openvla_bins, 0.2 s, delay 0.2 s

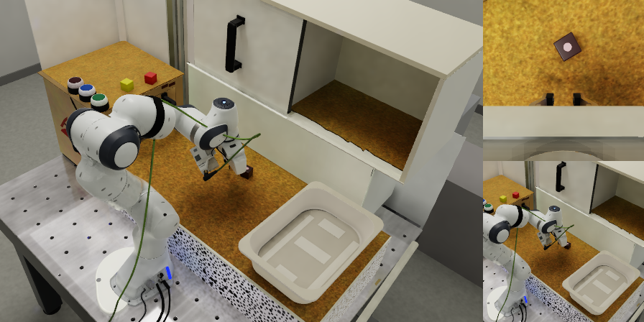R -45 9 1667, 3 69 72, 47 63 -62, 28. Camera 1184, 6 -75 -65

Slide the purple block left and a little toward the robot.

150 128 134 125 138 140 89
